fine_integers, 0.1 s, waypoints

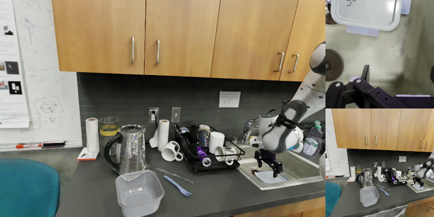R 357 -417 131, -9 -21 -97, -96 27 3, 87. Camera 55 516 670, 80 -54 -26, -55 -84 6
35687,-41729,13083,17758,-23399,1606,8660

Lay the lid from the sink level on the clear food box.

38169,-44987,10604,17797,-23919,1185,8659
